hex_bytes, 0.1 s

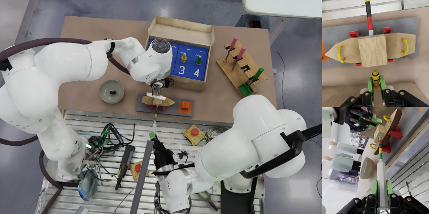R -18 1096 297, -31 24 92, 50 87 -6, 19. L 10 1087 536, 0 100 1, -99 0 12, 12. Camera 1162, 1 93 37, 100 -1 0

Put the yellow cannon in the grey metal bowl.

7CF7FE7A7800800800FF180380078B800800800FFF
